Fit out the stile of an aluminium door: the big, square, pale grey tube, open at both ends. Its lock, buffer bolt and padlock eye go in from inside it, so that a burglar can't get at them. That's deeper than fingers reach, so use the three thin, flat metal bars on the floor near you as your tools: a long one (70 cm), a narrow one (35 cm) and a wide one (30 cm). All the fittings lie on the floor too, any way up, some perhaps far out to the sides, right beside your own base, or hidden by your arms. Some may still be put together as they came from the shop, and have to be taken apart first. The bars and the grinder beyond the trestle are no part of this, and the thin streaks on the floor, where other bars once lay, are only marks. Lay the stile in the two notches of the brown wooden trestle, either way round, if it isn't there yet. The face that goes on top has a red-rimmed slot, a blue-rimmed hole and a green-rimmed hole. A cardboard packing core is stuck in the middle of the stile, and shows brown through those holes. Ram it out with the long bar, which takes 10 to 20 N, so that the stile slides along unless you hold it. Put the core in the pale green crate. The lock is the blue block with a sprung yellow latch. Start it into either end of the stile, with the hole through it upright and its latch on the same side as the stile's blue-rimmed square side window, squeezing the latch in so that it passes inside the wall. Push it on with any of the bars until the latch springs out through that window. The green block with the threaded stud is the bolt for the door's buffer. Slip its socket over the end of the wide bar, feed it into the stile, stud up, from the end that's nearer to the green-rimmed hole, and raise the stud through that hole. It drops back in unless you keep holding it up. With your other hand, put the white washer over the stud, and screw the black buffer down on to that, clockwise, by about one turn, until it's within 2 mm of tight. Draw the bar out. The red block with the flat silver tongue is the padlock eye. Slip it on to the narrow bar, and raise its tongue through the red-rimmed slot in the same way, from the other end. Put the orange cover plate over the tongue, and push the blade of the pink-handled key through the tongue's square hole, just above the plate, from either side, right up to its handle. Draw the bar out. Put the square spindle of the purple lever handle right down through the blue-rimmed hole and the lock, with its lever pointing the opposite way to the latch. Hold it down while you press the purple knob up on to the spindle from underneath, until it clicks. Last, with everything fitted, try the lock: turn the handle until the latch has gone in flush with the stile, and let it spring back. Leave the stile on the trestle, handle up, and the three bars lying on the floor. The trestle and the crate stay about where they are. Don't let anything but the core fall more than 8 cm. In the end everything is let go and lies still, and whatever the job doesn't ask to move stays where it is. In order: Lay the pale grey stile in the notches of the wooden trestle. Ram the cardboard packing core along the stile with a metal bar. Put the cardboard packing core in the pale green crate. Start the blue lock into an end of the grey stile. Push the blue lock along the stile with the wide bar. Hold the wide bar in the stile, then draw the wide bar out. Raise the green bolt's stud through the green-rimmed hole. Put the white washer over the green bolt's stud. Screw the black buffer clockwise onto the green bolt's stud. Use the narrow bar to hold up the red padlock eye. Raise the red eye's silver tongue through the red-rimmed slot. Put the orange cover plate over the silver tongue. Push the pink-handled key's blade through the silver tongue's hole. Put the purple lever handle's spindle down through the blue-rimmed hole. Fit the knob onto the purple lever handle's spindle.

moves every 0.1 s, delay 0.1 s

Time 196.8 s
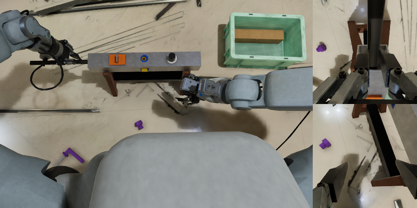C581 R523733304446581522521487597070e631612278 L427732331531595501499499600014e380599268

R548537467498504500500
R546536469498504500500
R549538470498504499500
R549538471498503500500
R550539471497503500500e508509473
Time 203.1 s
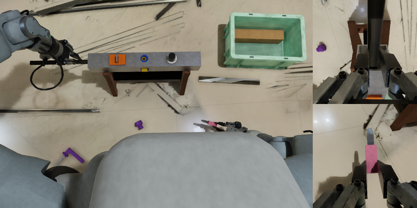C581 R561770276437568537527474593016e642635249 L427732331531595501499499600014e380599268

R460458535510495503490
R459457534509495503490
R459458534508495502490e502494496
R458457534506495501490e501495497
R458457534504495501490
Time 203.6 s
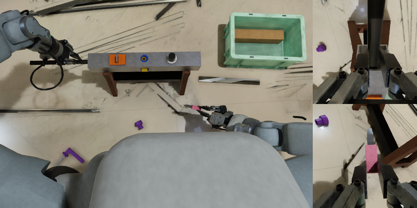C581 R541751292431560540519462590016e643632249 L427732331531595501499499600014e380599268

R458458534503495501490
R456459536502495500490
R454460536499495499490
R454460537498494498490
R453463538496495497490e486510535
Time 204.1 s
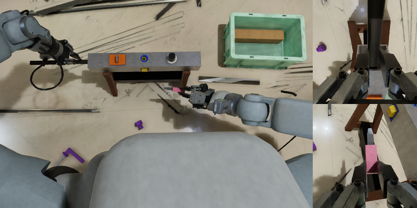C581 R522735306430562535512462592016e641632255 L427732331531595501499499600014e380599268

R452466538493496496490e480512542
R450470539490496496490
R452475542488496495490
R455483544486497493490
R457488543484499492490
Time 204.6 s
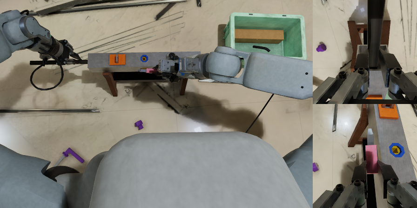C581 R495721322435575513500483598016e625636281 L427732331531595501499499600014e380599268

R470497534489500494490
R483505525494501496490
R494512513495501497490
R494511509497500498490e484489514
R498508506e489485512
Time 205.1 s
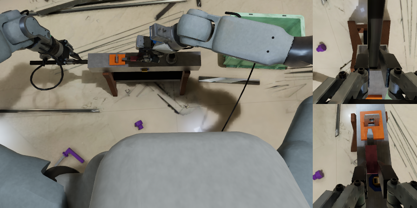C581 R482722333442581499498500600016e607636299 L427732331531595501499499600014e380599268

R500505505
R501503503
hold
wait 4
R496503500499500500490
R493506500
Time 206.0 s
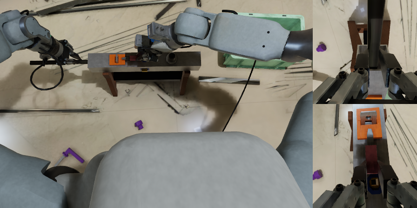C581 R481724334443582499498500600016e604632302 L427732331531595501499499600014e380599268

R495505499
R499503499e498496502
R495501500e495493505
R490500500
R487501500
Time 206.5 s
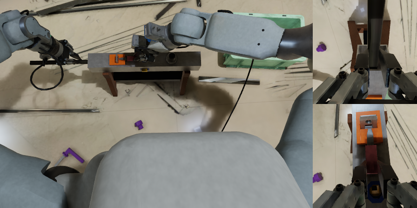C581 R479725334442582498498501600016e601632303 L427732331531595501499499600014e380599268

R487501501
R488500501e488491508
R490500500e489488508
R494501501
R497501501
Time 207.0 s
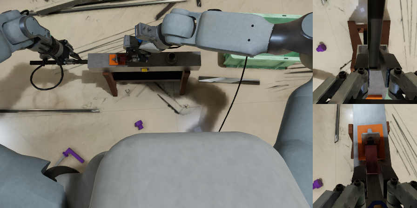C581 R472725334442582498498501600016e595630307 L427732331531595501499499600014e380599268

R496501501
R495501501e491488506
R493500500e490486507
R496501500
R496500500
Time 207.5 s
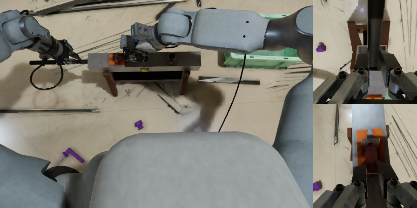C581 R469725334443582498498501600016e591626309 L427732331531595501498499600014e380599268

R497500499 L502500500
R498500499 L502500500
R498500499
R498500499
R498500499
R498500499
R498500499
R498500499
R498500499
R498500499
R498500499
R498500499
R498500499500499501522
R498500499500499501522
R498501499500500500518
R500501499500500500505
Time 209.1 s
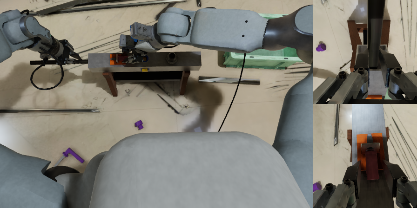C581 R468725334442582498498501600033e591626309 L427732331532595501499499600014e380599269

hold
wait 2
R507492499 L488501500
R513482499 L478502501
R512482501 L469502502
R507487500e504481500 L467502502
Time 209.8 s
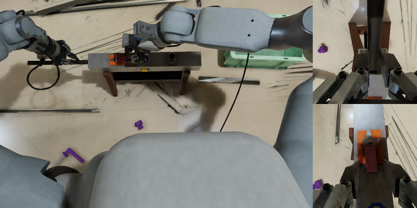C581 R471722334442582498498501600036e593624308 L423732331532595501500499600014e379599267

R506491499e501480501 L455501503
R508491501 L442501504
R505493500 L433507504
R504495500 L432514502
R503497499e498488501 L450539493
